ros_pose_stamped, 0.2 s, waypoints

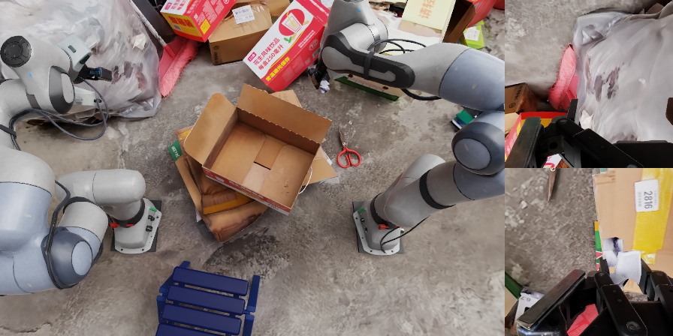R 399 -223 324, -4 3 -100, -42 91 4, 32. L 352 530 407, 49 0 -87, 1 100 1, 87. Camera -302 19 1228, 38 0 -92, 1 -100 0
right_pose: {position: {x: 0.3994, y: -0.2228, z: 0.3237}, orientation: {x: 0.214, y: -0.976, z: -0.017, w: 0.015}}
right_gripper: {position: 0.0325}
left_pose: {position: {x: 0.3518, y: 0.5305, z: 0.4072}, orientation: {x: 0.008, y: 0.967, z: 0.003, w: 0.253}}
left_gripper: {position: 0.0874}

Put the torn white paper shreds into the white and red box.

right_pose: {position: {x: 0.3540, y: -0.1710, z: 0.3800}, orientation: {x: 0.154, y: -0.988, z: -0.002, w: 0.005}}
right_gripper: {position: 0.0000}
left_gripper: {position: 0.0880}
